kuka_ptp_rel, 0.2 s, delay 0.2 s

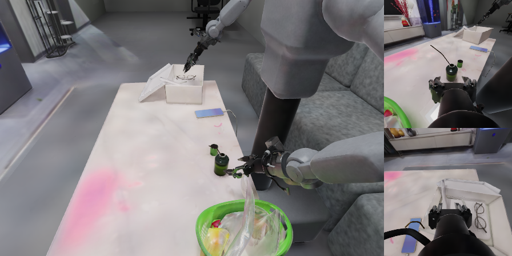R joints 21 -11 -99 86 80 -4 -21, 346 -581 180, 59 15 -79, 11 -99 -11, 47. L joints 68 -19 43 -110 -28 -15 -14, 195 140 87, 50 -62 -61, -78 -63 0, 87. Camera 396 708 713, -6 -79 -61, -100 7 0

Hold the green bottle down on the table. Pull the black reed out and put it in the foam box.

R: PTP_REL {A1 0.08, A2 0.11, A3 0.12, A4 1.45, A5 -0.53, A6 0.55, A7 -0.14}
R: GRIP(41.3)
L: GRIP(87.8)
